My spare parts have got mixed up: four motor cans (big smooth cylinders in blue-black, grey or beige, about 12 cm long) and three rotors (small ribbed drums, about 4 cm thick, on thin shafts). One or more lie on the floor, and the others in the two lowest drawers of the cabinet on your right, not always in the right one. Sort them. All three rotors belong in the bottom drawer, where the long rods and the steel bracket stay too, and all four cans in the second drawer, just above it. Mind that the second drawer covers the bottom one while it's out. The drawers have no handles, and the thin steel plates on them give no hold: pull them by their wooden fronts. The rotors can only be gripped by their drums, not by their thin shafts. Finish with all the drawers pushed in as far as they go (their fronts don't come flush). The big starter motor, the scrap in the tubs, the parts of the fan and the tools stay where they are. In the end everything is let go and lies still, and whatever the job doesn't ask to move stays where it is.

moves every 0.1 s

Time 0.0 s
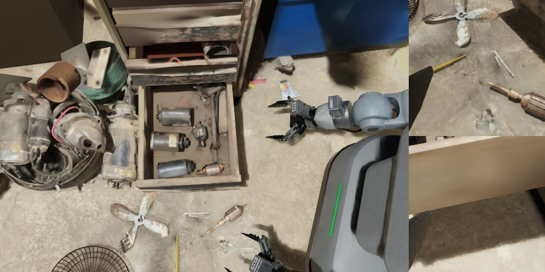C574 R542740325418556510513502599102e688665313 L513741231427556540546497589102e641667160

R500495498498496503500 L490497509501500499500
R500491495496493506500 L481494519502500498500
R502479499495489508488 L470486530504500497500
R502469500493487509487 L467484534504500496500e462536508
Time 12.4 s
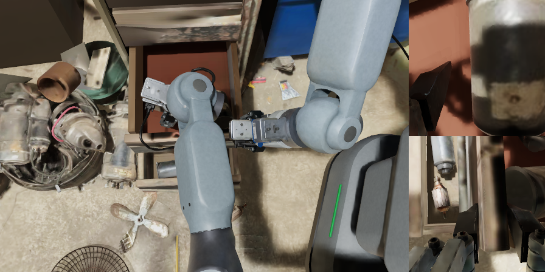C574 R510695303453586520495474596025e559582362 L470712328473591531529477593074e502637216

R501502501 L495456491
R501502501 L494450488
R501502501 L495451477504498501505
R501502501 L497454468507496501505
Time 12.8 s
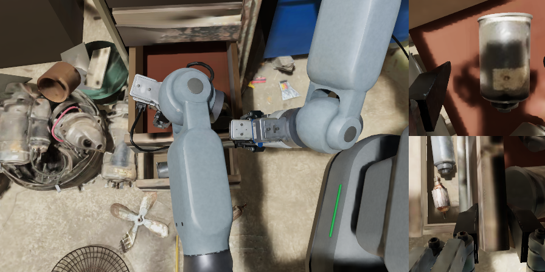C574 R510695303453586520495474596025e559582363 L468695321472590533527474593077e500630207

R501502507 L499466457508495500508
R501502513 L503473455508495500506
R500502528 L505489454508495499507e512514441
R499501541 L508501456508495499505e517521443
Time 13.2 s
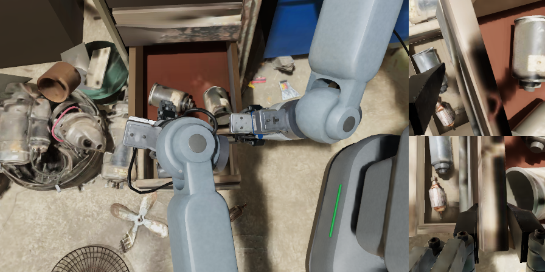C574 R510695308452586518493475597025e565581367 L467687303469586540519464591085e502632185

R499501549 L509515467507496498506
R499501549 L508520479505497499500
R499501548 L507534495504498499505
R499501547 L506546504503498498500
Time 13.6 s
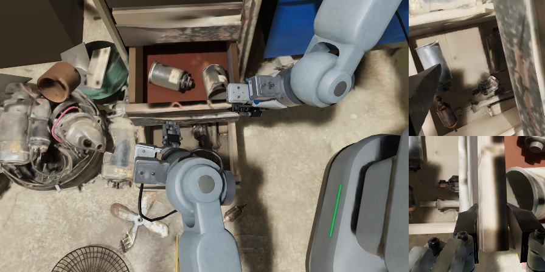C574 R509695323452586519493475596025e579582377 L469694296468583546516457589090e507638174

R499501548 L507558516
R499501548 L505560526e506537525
R499501547 L505559535500500498500e506539535
R499501546 L504557538501498497500
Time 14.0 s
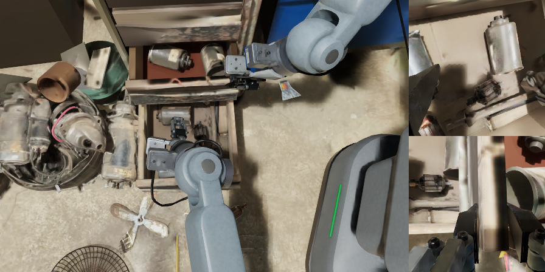C574 R508695342453586519493475596025e596584385 L471719309470583547514455588092e509652185

R500501536 L502547538500497498500
R500501526e513495501 L502540536499496499500
R500501513e502489496 L500527530500497499500
R501501506 L500521523499497499500e507514528
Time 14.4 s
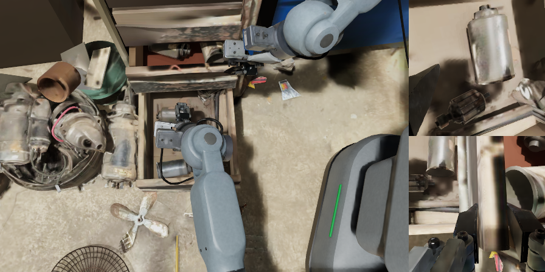C574 R508695349453586520494475597025e602584386 L472732323469583546510455589092e510659199

R501501504 L496511510e505510515
R501501503 L500504504
R501501503 L497500498
R501501503 L498500498
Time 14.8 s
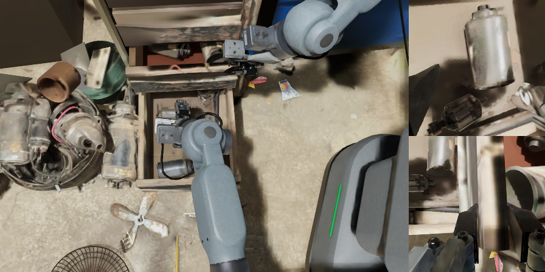C574 R508695349453586520494474597025e601583386 L472734325469584545509456589092e511661203

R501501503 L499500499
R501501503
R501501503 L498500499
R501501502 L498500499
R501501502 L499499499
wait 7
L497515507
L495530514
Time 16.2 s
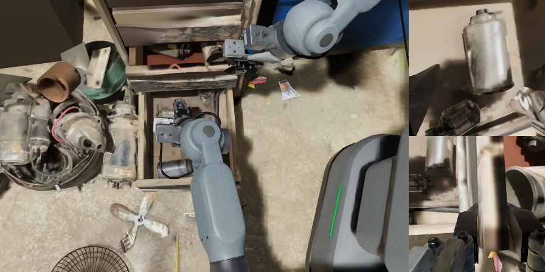C574 R508695350453586520495474596025e601583386 L471737327468583545509455589092e512662205

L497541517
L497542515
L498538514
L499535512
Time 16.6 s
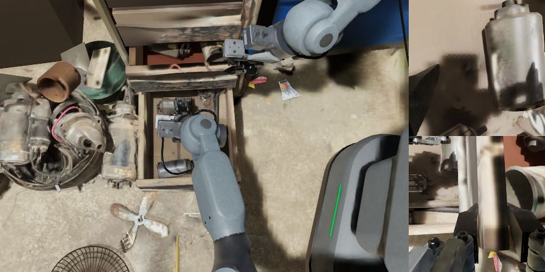C574 R508695350453586520495474596025e601583386 L470751334468583545509455589092e515666215

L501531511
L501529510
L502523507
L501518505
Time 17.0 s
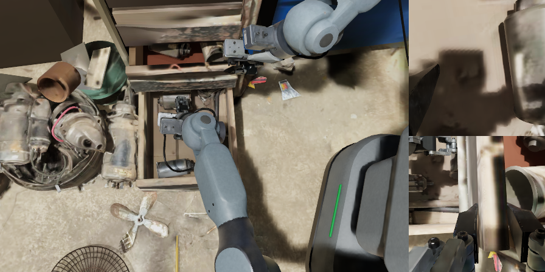C574 R508695350453586520495474596025e601583386 L470759339468583546509455589092e518668222

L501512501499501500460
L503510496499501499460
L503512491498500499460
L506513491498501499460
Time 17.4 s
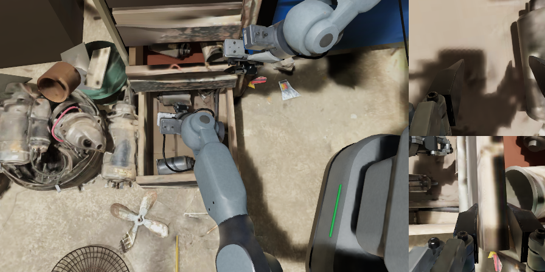C574 R508695350453586520495474596025e601583386 L470761339468583546509455589048e519669223

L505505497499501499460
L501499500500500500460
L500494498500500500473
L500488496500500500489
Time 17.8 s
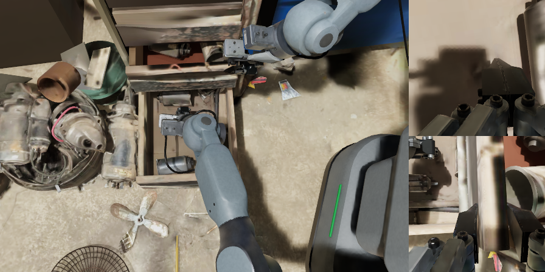C574 R508695350453586520495474596025e601583386 L470761338469584545509456589000e519669221

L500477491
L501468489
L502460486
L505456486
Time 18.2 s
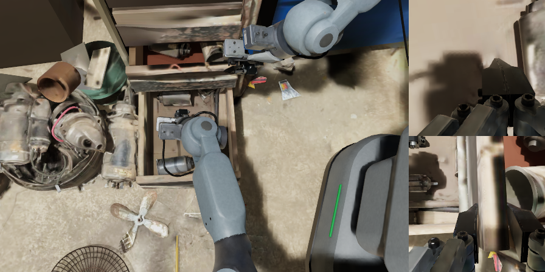C574 R508695350453586520495474596025e601583386 L471750331469584544508456590000e515666212

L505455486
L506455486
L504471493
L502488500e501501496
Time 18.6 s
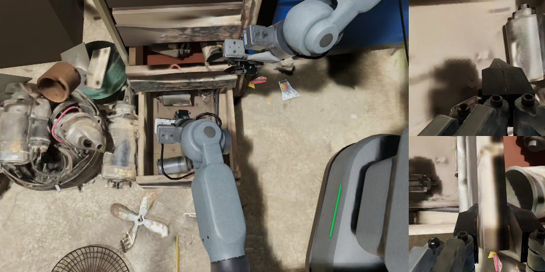C574 R508695350453586520495474596025e601583386 L472736326468583545509455589000e512663204

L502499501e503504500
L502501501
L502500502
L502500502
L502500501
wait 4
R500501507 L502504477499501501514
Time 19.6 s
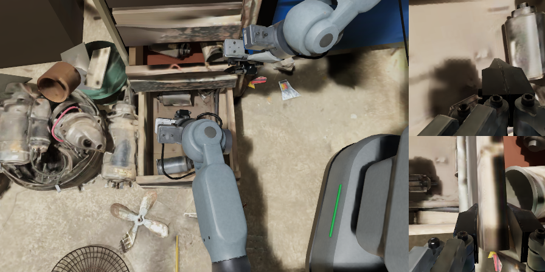C574 R508695350453586520494474596025e602583386 L472736325468583545509455589001e513663202

R500501513 L503507453497501502506
R500501512 L503511439496500501500
R500501505e497488495 L507509443497501501500e513504450
Re493485492 L506508444497501502500e516504451
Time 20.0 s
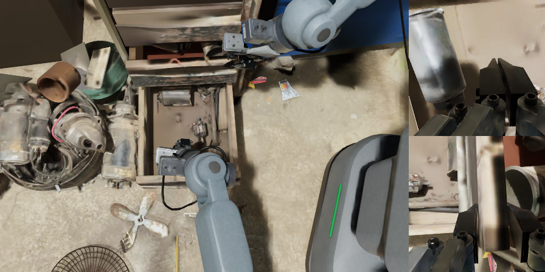C574 R508695354453586521495473596025e603582385 L472740302466585541511460591002e516663184

R501501498 L507508445498501501500
R501501497 L505504461
R501501497 L503501475
R501501497e495490494 L503499485
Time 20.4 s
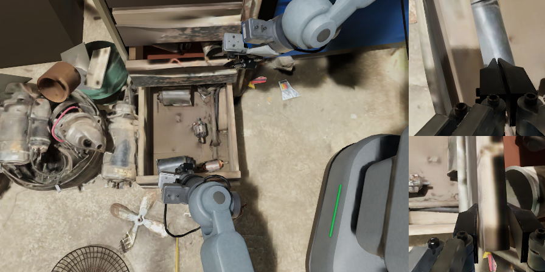C574 R508695354453586521495473596025e602580384 L474741288466585541512461591002e520662171

R501501497e494488493 L501500483
R501501497 L501502487
R501501497 L500504491e505504496
R501501497 L500505494e504505499
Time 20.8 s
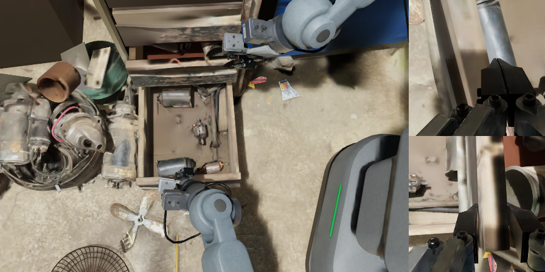C574 R508695354453586521495473596025e601577383 L474740285466584542513460591001e521662168

R501501497 L500504495
R501501497 L501504496
R501501497 L501504496
R501501498 L501504496
R501501498 L500504496
R501501498 L500504496
R501501498 L501504493
R501501498 L501504490
R501500498 L500504491
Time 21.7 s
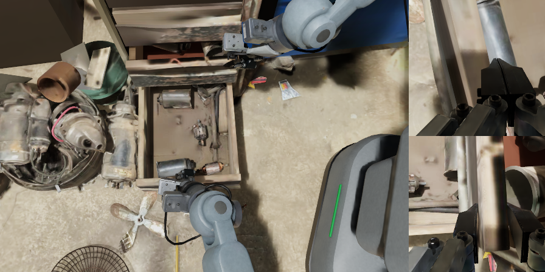C574 R508695354453586521495473596025e601577383 L474740284466584541512460591001e522662167

R501500498 L500504490498499500505
R500501498 L500504489499499500505
R500501498 L500504491
R501501498 L500504491
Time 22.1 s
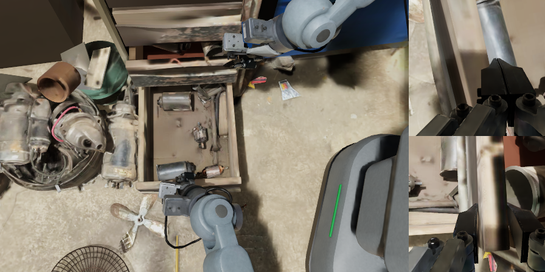C574 R508695354453586521495473596025e601577383 L475740282465584541512461591001e523661165

R501501498 L500504490
R501500498 L500503488
R501500498 L500503487
R500501498 L500505489
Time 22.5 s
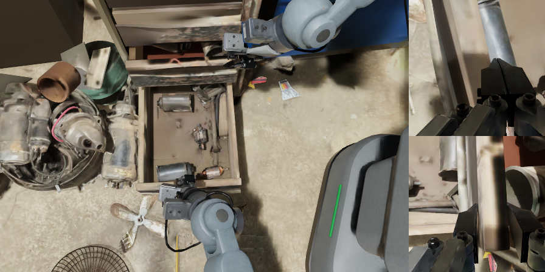C574 R508695354453586521495473596025e601577383 L475739281465584542513460591001e523661163

R500501498 L500506487
R501501498 L500507485
R501501498 L500508486
R501500498 L500509484497499499505
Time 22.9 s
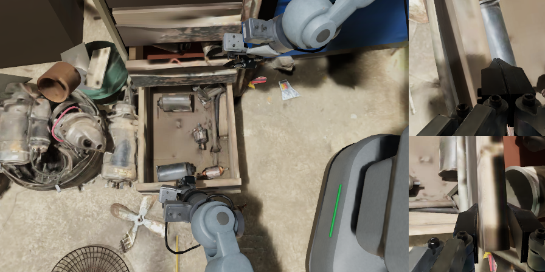C574 R508695354453586521495473596025e601577383 L475739280465583543513459590001e524660162

R501500498 L500500500500500500505
R500501498 L500500500500500500505
R501501498 L500501499500500500505
R501501498 L500501498500500500505
R501501498 L500501498500500500505
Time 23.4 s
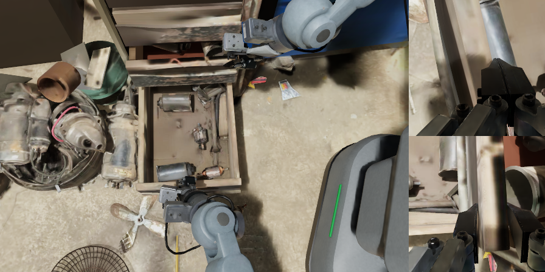C574 R508695354453586521495473596025e601577383 L475738280465583543513459590001e524660161

R501500498 L499501498500500500505
R500500498 L499501498499500500505
R500501498 L499502498499500500505
R501501498 L499501498499499500505
R501501498 L499501498500499500505
R501500498 L499502498500500500505
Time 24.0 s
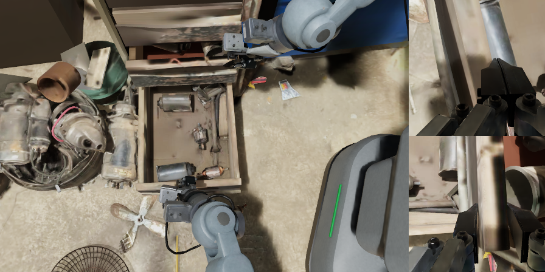C574 R508695354453586521495473596025e601577383 L475738280465583543513459590001e524660162

R501501498 L499502498
R500501498 L499502498
R500500498 L499501498
R501500498500500500515 L499497497
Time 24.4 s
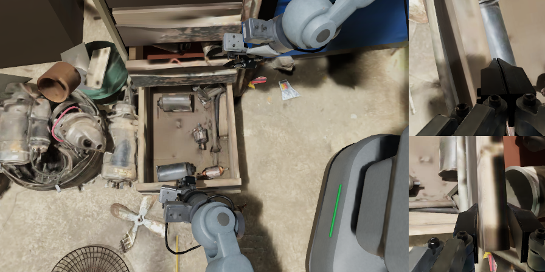C574 R508695354453586521495474596026e601577383 L475738280465583543513459590001e524660161

R501500498500500500515 L499492497
R499500498500499500512 L499489496
R497499499e495493495 L499486499
R497488495e498487493 L499489501
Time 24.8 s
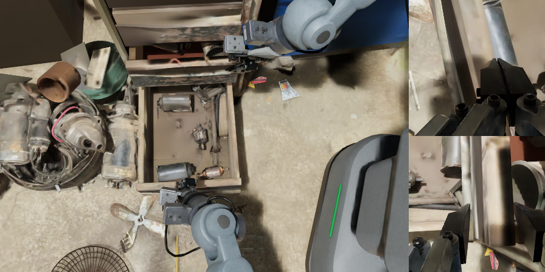C574 R509695353454586520494474596039e600576382 L475736278466584542513460591002e524659160

R497476491 L499493502
R488478482500500501510 L499497502
R480485476500500501510 L499497502
R468496466500499500521 L499497502
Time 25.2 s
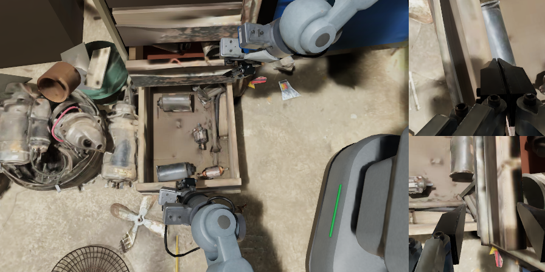C574 R505690346456587521495475597050e593571376 L475735278465584542513460591002e524658160

R459503457500500499515 L499497502
R453515456501500498522 L499497502
R452525460501500497515 L499497502
R455538469503502496522 L499498502
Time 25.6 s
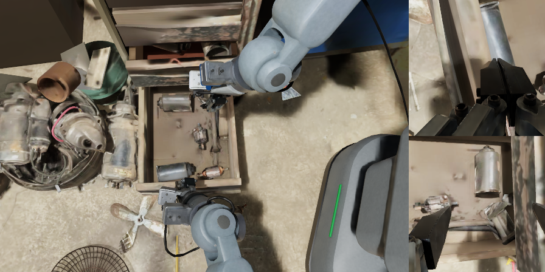C574 R489699331461589523495473596075e567573363 L475735278465584543513459590002e524658160

R457544474505502496515
R465552484508503496517
R471556493510503496510e452560472
R478560500512503496506e461570478
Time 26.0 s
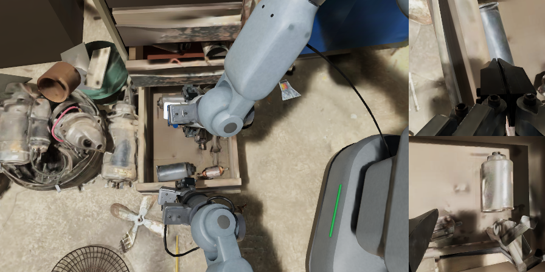C574 R477719327467587536496460592094e545590348 L475735278465583543513459590002e524658160

R483563503512504497500
R487554502511503498500
R490545506510503498500e486559481
R492532507508502499500e495551493
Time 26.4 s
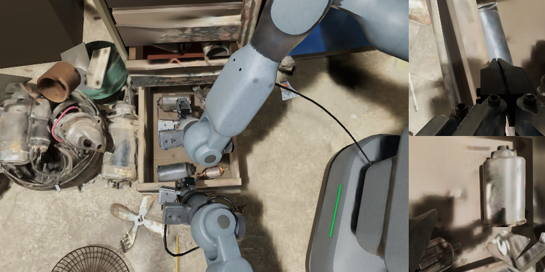C574 R473740329472581551497446584094e535613339 L475734279465583543513459590002e524658160

R496527502505502500500
R496513499
R496503498
R496498500
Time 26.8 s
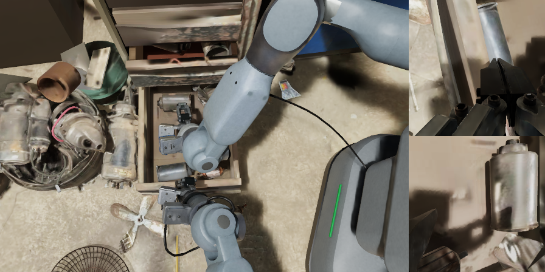C574 R473745330473580554497443582094e535621337 L475734279465583543513459590002e524658160

R497498499
R497498498
R497498498
R497498498
R497498498
R497498498
R498498498
R499499499
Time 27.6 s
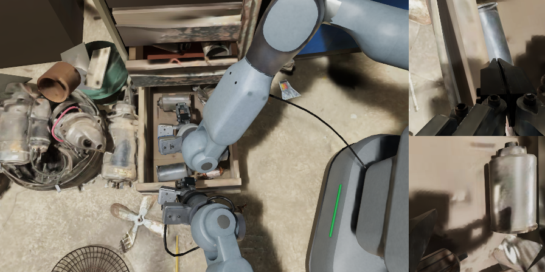C574 R472745329473580554498443582094e535621337 L475734279465583543513459590002e524658160

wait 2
R499508511
R498517522
R500523533
R501523533
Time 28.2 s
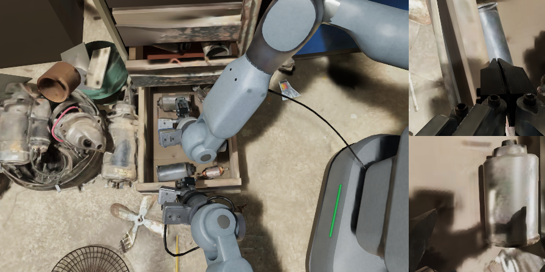C574 R471751337472580554498444583094e536624339 L475734279465583543513459590002e524658160

R500520530e507516512
R501518528e507514511
R501515524
R500511521
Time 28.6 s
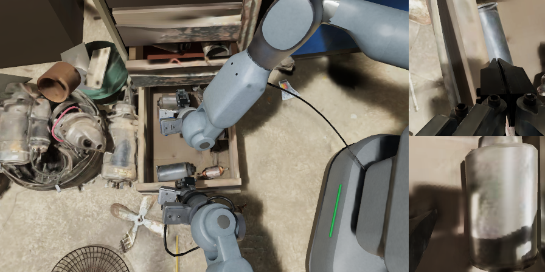C574 R470757346472580554498444583094e538629342 L475734279465583543513459590002e524658160

R501508517498501499500
R501507511496501499500
R501504505495501500490
R501503501494500500490
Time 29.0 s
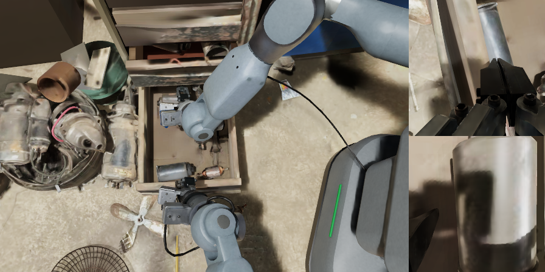C574 R471760349473583549498448586089e540629345 L475734279465583543513459590002e524658160

R499502495493500500488
R498501492492501500493
R498501486492502500494
R498501482493503500500e498495497
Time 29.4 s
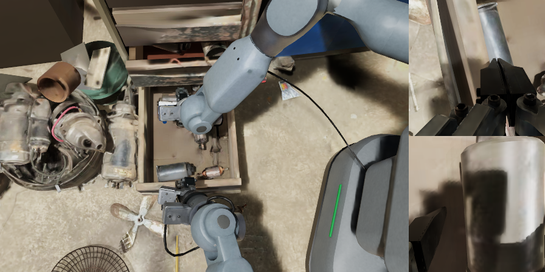C574 R470760347474587542500457590080e541628347 L475734279465583543513459590002e524658160

R498502470492504500500e495497492
R497501464492504501500
R496501463492504501500
R497501462493505500500
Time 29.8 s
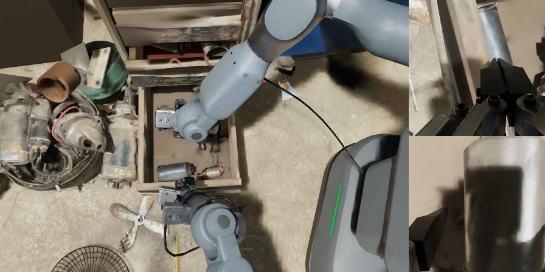C574 R469761334476591534506466594079e539628345 L475734279465583543513459590002e524658160

R498502462493505500500
R497502462492505501500
R498502464492505501500
R498501463492505501500
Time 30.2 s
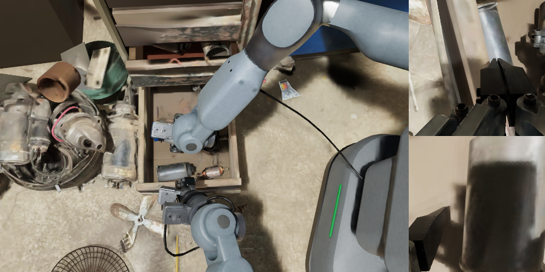C574 R468761322477593528513474596078e538630342 L475734279465583543513459590002e524658160

R499501475495503500500
R499501489
hold
hold
